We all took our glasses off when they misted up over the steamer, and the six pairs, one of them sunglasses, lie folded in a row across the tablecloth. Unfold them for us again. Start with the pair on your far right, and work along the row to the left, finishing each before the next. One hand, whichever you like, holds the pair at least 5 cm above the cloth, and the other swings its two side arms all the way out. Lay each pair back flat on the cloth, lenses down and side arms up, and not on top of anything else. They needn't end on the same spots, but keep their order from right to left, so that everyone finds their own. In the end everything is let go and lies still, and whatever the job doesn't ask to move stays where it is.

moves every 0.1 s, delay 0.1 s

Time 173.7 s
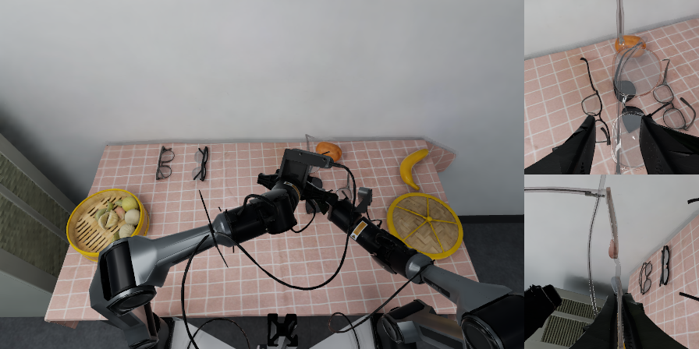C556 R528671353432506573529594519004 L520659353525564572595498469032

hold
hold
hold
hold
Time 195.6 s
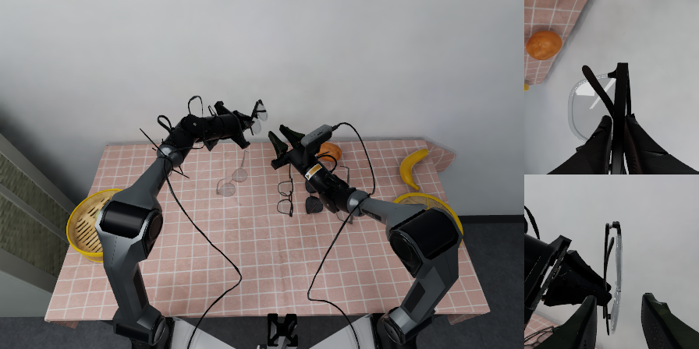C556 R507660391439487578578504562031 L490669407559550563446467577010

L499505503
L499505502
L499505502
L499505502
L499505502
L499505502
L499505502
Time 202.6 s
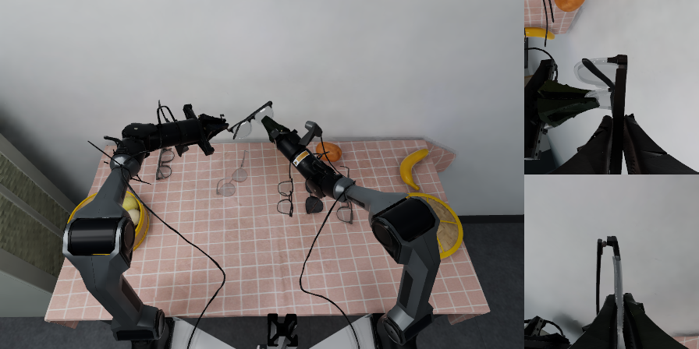C556 R501660401439486578534584542004 L474656393580531552453475585009

R507496499489494519497 L495479487500504490500
R508496499489494519497 L496479488500503490500
R508496500493497514497 L497484490500502492500
R509496501496499510497 L497488493499501494500
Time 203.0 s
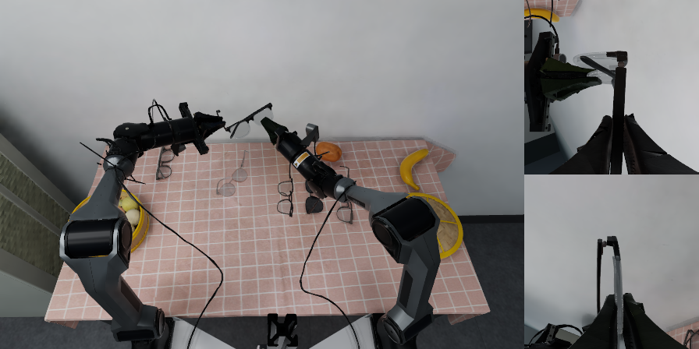C556 R500660400436485576517593532004 L473652390583524550455477587009

R510496503499501506497 L497492495499500495500
R510497503499501505497 L497494496498500496500
R511494503508503496497 L479492491501496504524
R512491503517504488497 L462489485504493512524
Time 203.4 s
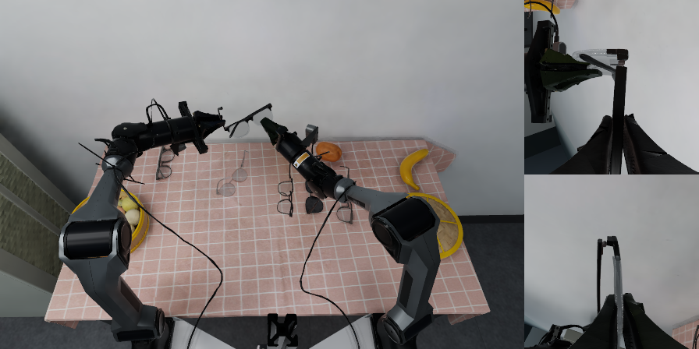C556 R500660400436484575513594531004 L473650390584522549455478586014

R512490503524506480497 L454491485506491517513
R508492501527507476497 L458496486506491519500
R505494500528508474497 L474496498505491516500
R504495500528509473497 L487492508504491513500
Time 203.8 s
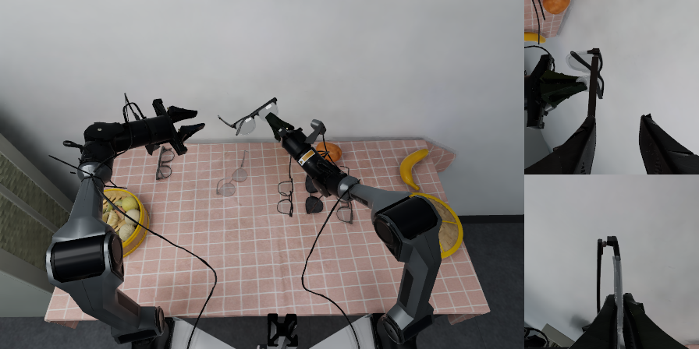C556 R503657401437478575532580551004 L459646386574533559452464580031

R505497502527510473497 L506493517503492510500
R506497503526512473497 L521494519504493507500
R507499504524513474497 L538508520503496505500
R508499505524514474497 L547522521502497503500
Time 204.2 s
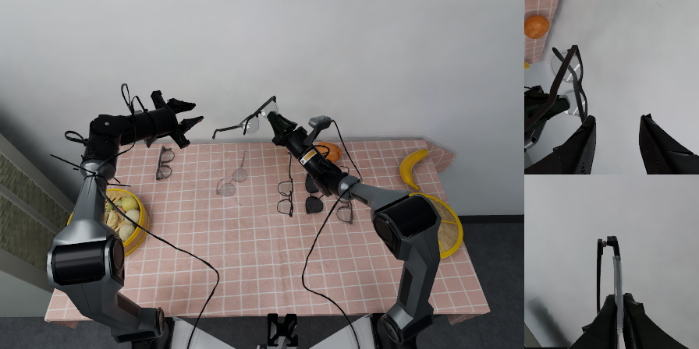C556 R505655401438475574558549565004 L460644392563538567449455573031

R510500506522515474497 L556529520
R511501507521516474497 L561532519501499501500
R512502508520517474497 L565528514500500499500
R512504508520518474497 L566523510
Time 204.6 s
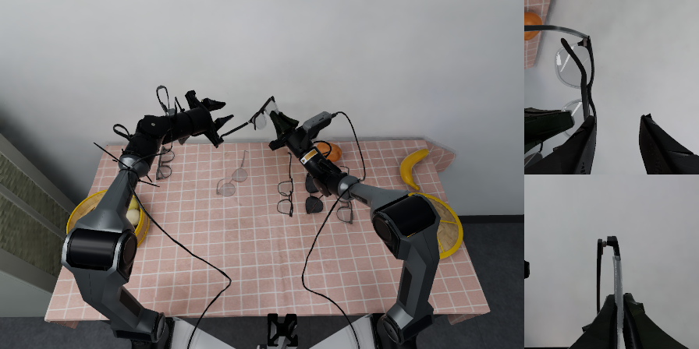C556 R506655403441474576576512563004 L479651399562538569450451571031

R509504506513513482497 L545513505
R506503503507507491497 L522503502
R504502501502502498497 L506499501
R502502500
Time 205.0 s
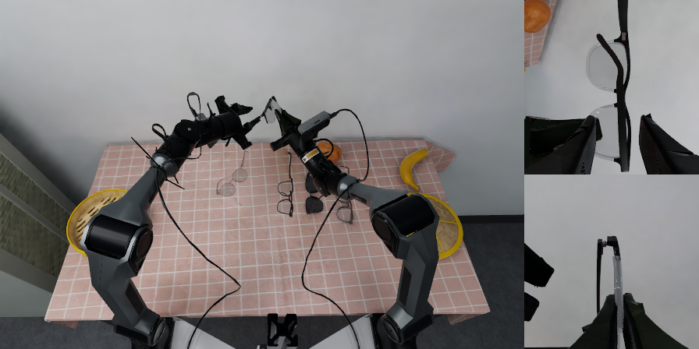C556 R509655405446473579584487553004 L493656401563538568449453572031

R502503500
R501503500 L501502500
R501503500 L501502500
R501503500
R502503500
R502503500
R501503500
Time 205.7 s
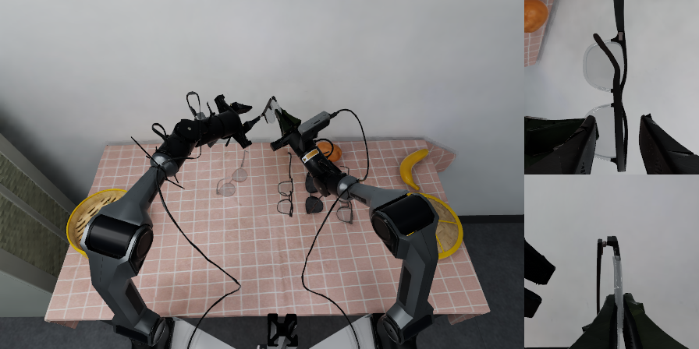C556 R509655405446472579584487553004 L493656401562537569449453572031

R501503500
R501503500
R501503500
R501502500
R501502500
R501502499
R501502499
R501502500
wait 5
L508504507503503495500
L516508515506505491500
L523510521506505491500
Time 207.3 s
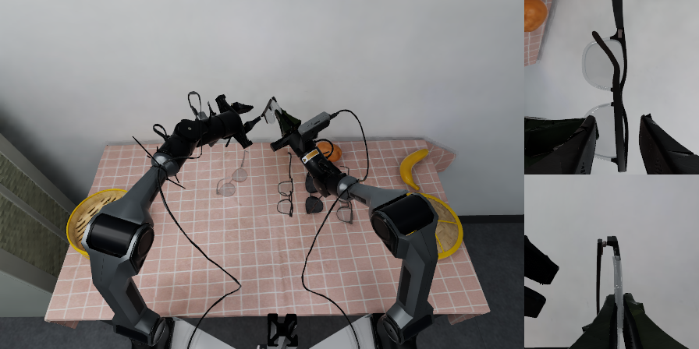C556 R509656405446472579584487553004 L494657402564535568450451572031

L524510524504503493500
L519504518503502496500
L515498511502501498500
L513495507
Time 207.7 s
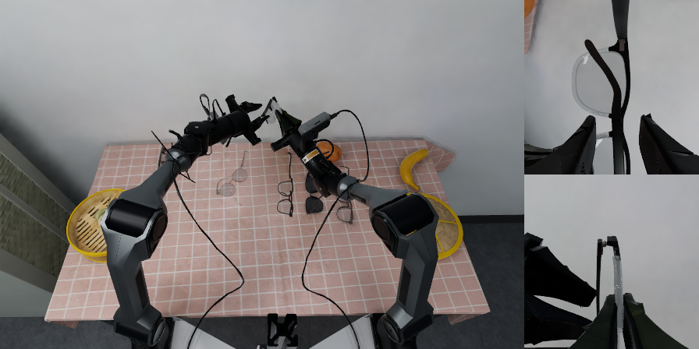C556 R509656405446473579584487553004 L500662410568528568448452571031

L512495506
L509496503
L506497500
L503497499
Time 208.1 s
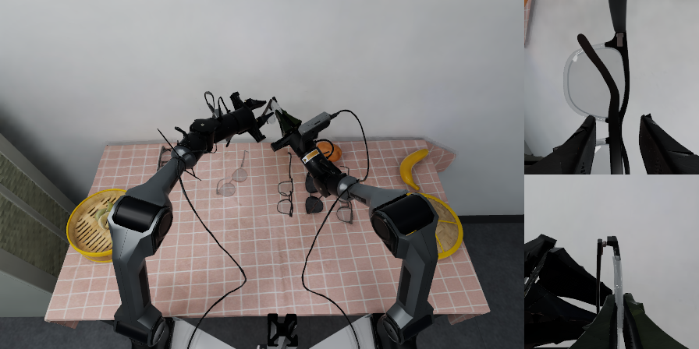C556 R509656405446473579584487553004 L502662412568527568448452571031

L503497498
L503496498501501499477
L503496498501501499477
L503497498500501499489
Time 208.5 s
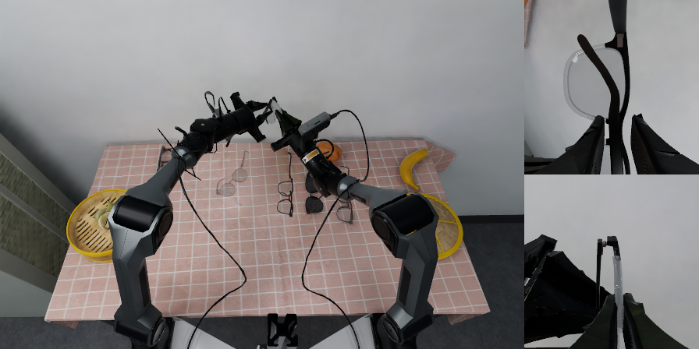C556 R510656405446472579584487553004 L503662412568527568449452571008

L502497499
L502497499
L501497499
R504497501502503497497 L496493494500501500500
R509494502504506495497 L491489488500502501500
R513491503506508494497 L490484483500503502500
R518488504507510494497 L489479481501503502500
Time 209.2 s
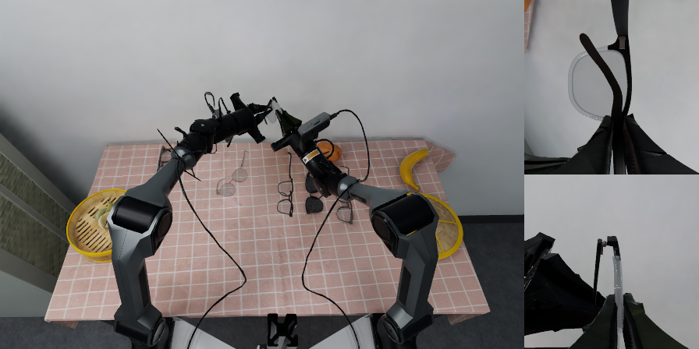C556 R510656405446472579584483551004 L502662411568529568449452571008

R522487505506512495497 L491473480501504502500
R524488507506513495497 L494471479501504502500
R525490508505513494497 L497468479501504502500
R526490508505512494497 L499465479502504503500
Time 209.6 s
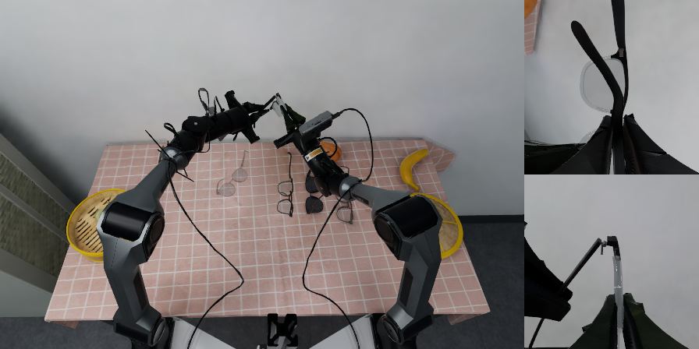C556 R514651405451469582587474542004 L499657407568531567452450572008

R528489507505514493497 L506464483500503505500
R530489507505514492497 L511465487499502507500
R529491507505514492497 L512469490499501508500
R525495506503512493497 L511476492499501507500
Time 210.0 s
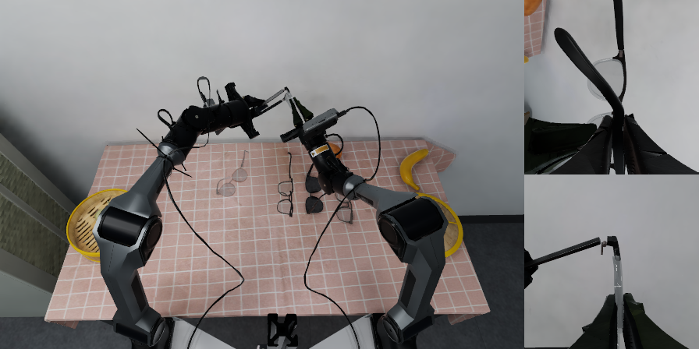C556 R520646407459465584589464529004 L500649404567536565457448574008

R520499505502511494497 L509483495498500506500
R517501505500509495497 L508487496498500505500
R515500504500508495497 L507488497499499505500
R514499503501507495497 L507488497499499504500
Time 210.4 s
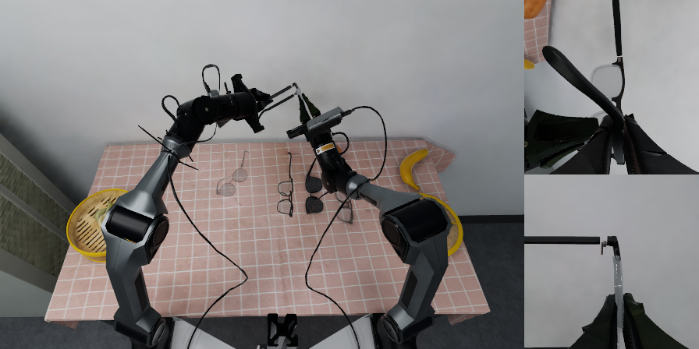C556 R525645408465463586589459519004 L503645403564543564461447575008

R514499503501508494497 L507488496499499504500
R514500503501508494497 L506488496499500503500
R511502503500506495497 L504489495
R509504504499504496497 L503491494
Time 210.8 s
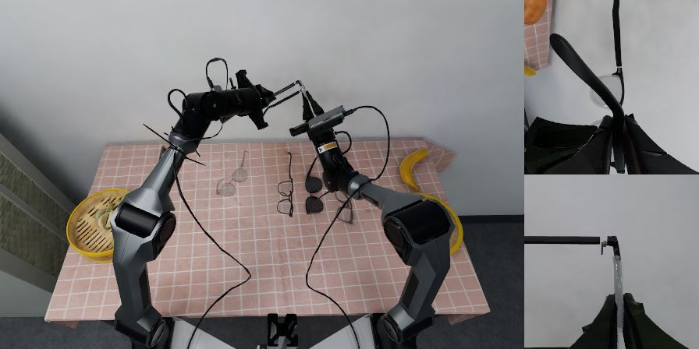C556 R527643407468462587589456514004 L505643404561547564463446575008

R508506504498504497497 L502492494
R508506504498504497497 L502492495
R508505504498503497497 L502491495
R508506504498503498497 L502491494
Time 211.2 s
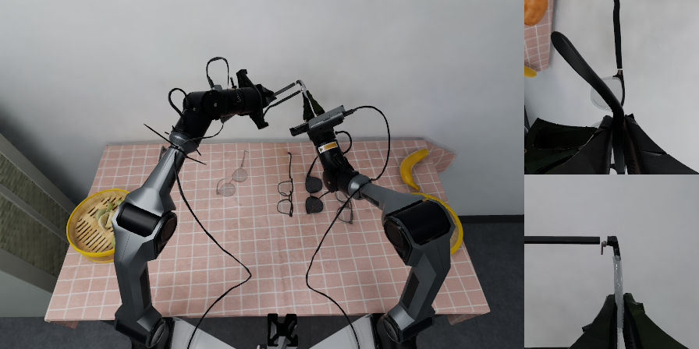C556 R527642407468462587588455513004 L505643404561547564463446576008

R507506504498503498497 L501491494
R507506504498503498497 L501491494
R507506504498503498497 L501491494
R507506504498503498497 L501491494
R507506504498503498497 L501491494
R507505504498503498497 L501491494
R507505504498503498497 L501492495
R506505504498503498497 L501492495
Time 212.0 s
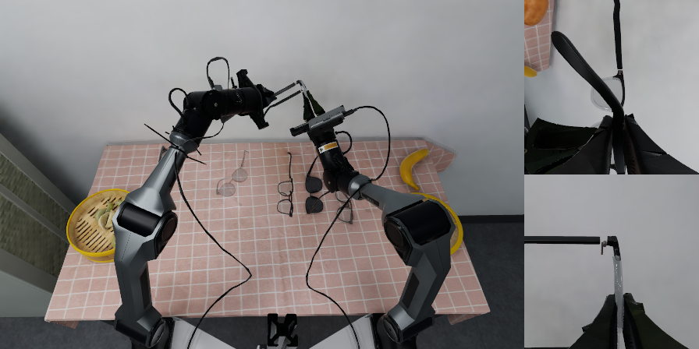C556 R528642407468462587588455512004 L505643404561547563463446576008

R506505504498503498497 L501492496
R506505504498502498497 L501492496
R506505504498502499497 L501492496
R506506504498502499497 L501493496
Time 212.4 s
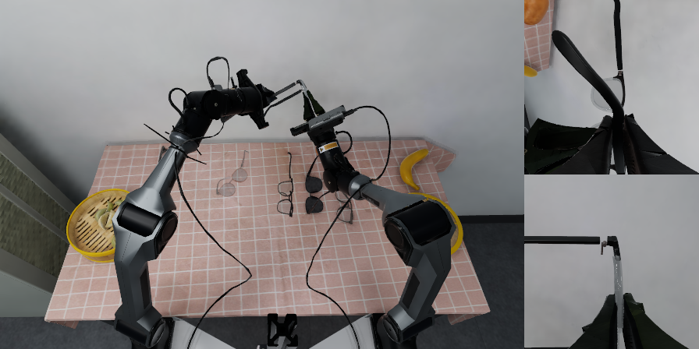C556 R528642407468461587588454512004 L505643404561547563463447576008

R506507505498502499497 L501494496
R506507505498502499497 L501494496
R506507505498502499497 L501494496
R506506505498502499497 L501493496
R506506504498502499497 L501494496
R506506504498502499497 L501494496
R506506504498502499497 L501494496
R505506504498502499523 L501494496500500500495
R506506504498502499523 L501494496500500500495
R504505503498501499515 L500494497501500500495
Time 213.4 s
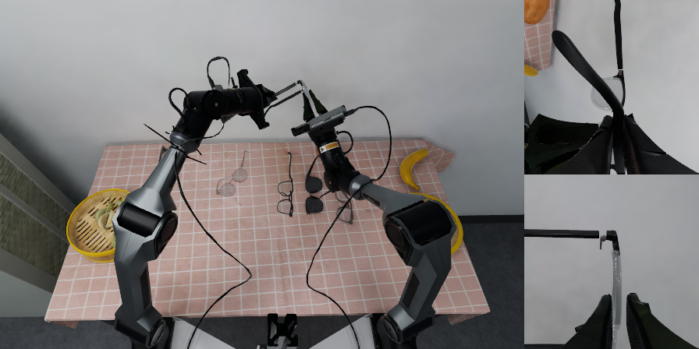C556 R530643408470463588588453510017 L506642403561548563463447576008

R495499499 L498498501501499500495
R491496497 L498500503500499500495
R491495496501498501500 L498502504500499500507
R491494496501497502500 L498502503
